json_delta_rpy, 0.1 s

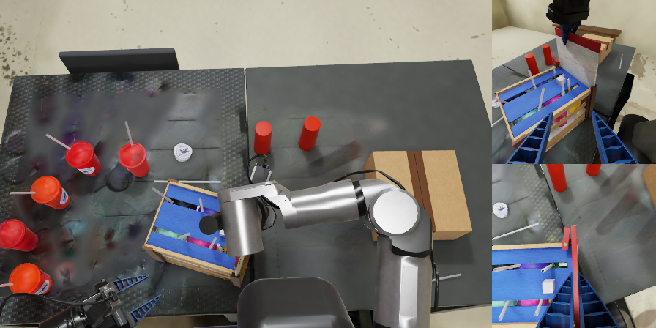R 358 10 299, 33 -10 -94, -33 -94 -2, 5. L 184 248 318, 50 -79 -34, -84 -54 0, 49. Camera 67 30 1308, 38 -1 -92, -3 -100 -1

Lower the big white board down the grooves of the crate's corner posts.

{"right": {"position": {"x": 4.4, "y": 0.0, "z": 22.2}, "rotation": {"roll": 0.1, "pitch": -1.0, "yaw": -0.2}, "grip": 0.00}, "left": {"grip": 0.49}}
